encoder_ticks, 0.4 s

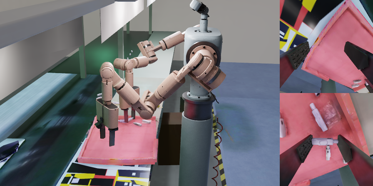R joints -26 109 25 -48 50 96 90, 394 7 47, 0 0 -100, -50 -87 0, 55. L joints -128 -107 86 -104 26 138 -29, 431 415 120, 3 2 -100, 66 -75 1, 82. Camera 85 1766 860, 13 -93 -34, -99 -14 0
1757,3294,2330,1500,2616,3143,3071,55,588,829,3027,866,2346,3622,1723,82

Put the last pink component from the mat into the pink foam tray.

1744,3296,2324,1519,2609,3123,3058,50,585,833,3025,867,2344,3622,1725,82
